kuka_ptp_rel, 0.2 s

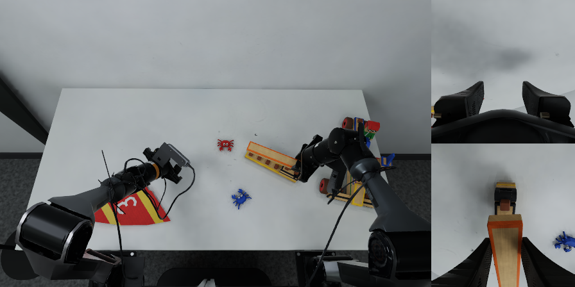R joints 2 86 -57 13 58 111, 289 -244 120, 13 20 -97, -90 43 -3, 31. L joints -20 91 -32 48 -12 -28, 325 145 54, 56 -34 -75, 64 75 14, 52. Camera -4 14 884, 42 -1 -91, 1 -100 1

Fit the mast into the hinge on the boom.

R: PTP_REL {A1 -0.06, A2 0.51, A3 1.08, A4 0.48, A5 -1.23, A6 0.93}
R: GRIP(16.8)
